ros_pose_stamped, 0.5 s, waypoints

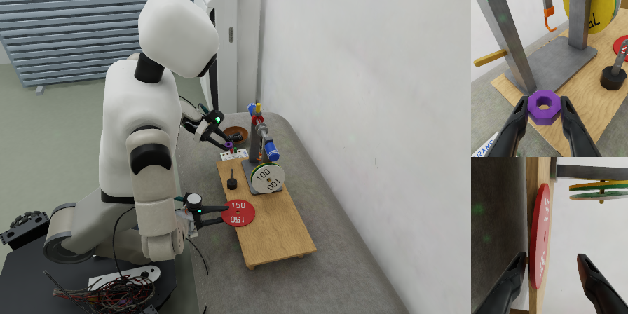R 163 -121 79, 99 7 -11, 11 1 99, 45. L 232 113 141, 68 -65 -35, -72 -68 -14, 26. Camera 41 -712 827, 19 73 -66, 97 -25 0
right_pose: {position: {x: 0.1635, y: -0.1206, z: 0.0794}, orientation: {x: 0.507, y: 0.544, z: 0.489, w: 0.456}}
right_gripper: {position: 0.0445}
left_pose: {position: {x: 0.2324, y: 0.1126, z: 0.1407}, orientation: {x: 0.735, y: -0.364, z: 0.545, w: 0.172}}
left_gripper: {position: 0.0256}

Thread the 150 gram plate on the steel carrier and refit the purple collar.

right_pose: {position: {x: 0.1642, y: -0.1209, z: 0.0792}, orientation: {x: 0.507, y: 0.544, z: 0.489, w: 0.456}}
right_gripper: {position: 0.0000}
left_pose: {position: {x: 0.2322, y: 0.1128, z: 0.1404}, orientation: {x: 0.735, y: -0.364, z: 0.545, w: 0.172}}
left_gripper: {position: 0.0000}
